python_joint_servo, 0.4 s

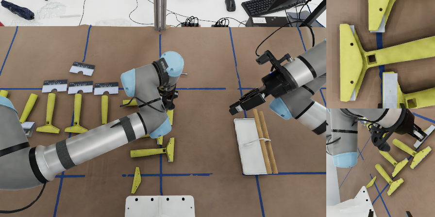R joints 54 -70 88 -7 160 64, 394 -238 241, -31 72 -62, 53 -40 -74, 48. L joints -32 -153 -61 -95 -106 121, 530 -1 28, 6 13 -99, 11 98 13, 26. Camera 188 6 779, 36 -2 -93, -2 -100 2
right.servo_j([0.942, -1.225, 1.534, -0.122, 2.798, 1.121])
right.gripper.move(0.048)
left.servo_j([-0.556, -2.663, -1.056, -1.651, -1.851, 2.103])
left.gripper.move(0.026)

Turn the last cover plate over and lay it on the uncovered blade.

right.servo_j([0.852, -0.851, 1.004, 0.884, 2.592, 2.113])
left.servo_j([-0.543, -2.571, -1.332, -1.481, -1.865, 2.099])
left.gripper.move(0.035)
